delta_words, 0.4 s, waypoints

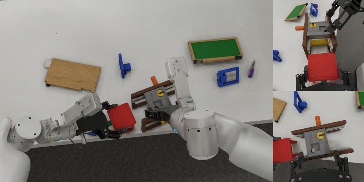R 73 937 346, -21 82 53, 96 9 25, 70. L -53 984 331, 81 49 33, 38 -1 -93, 65. Camera 1060, 0 92 39, 100 0 0

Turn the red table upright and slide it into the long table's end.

R left 8 down 1 away 16 tipnear 7 ccw 8 tipright 8 open 1 L right 0 tipaway 0 close 41
